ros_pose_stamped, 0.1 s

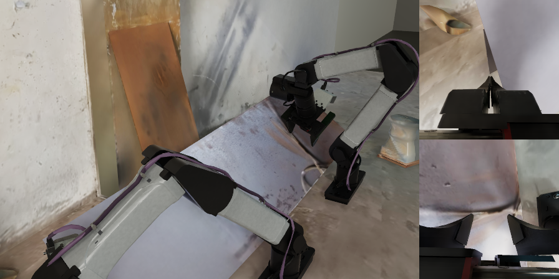R 172 -310 107, 5 -60 -79, -94 24 -24, 87. L 269 563 53, 80 -45 -40, -48 -88 1, 0. Camera -260 922 631, 50 -78 -39, -84 -54 -1
right_pose: {position: {x: 0.1719, y: -0.3105, z: 0.1072}, orientation: {x: 0.554, y: -0.769, z: 0.274, w: 0.165}}
right_gripper: {position: 0.0867}
left_pose: {position: {x: 0.2694, y: 0.5631, z: 0.0533}, orientation: {x: 0.811, y: -0.204, z: 0.530, w: 0.141}}
left_gripper: {position: 0.0000}

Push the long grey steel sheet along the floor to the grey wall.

right_pose: {position: {x: 0.1446, y: -0.3078, z: 0.0903}, orientation: {x: 0.565, y: -0.763, z: 0.243, w: 0.199}}
right_gripper: {position: 0.0870}
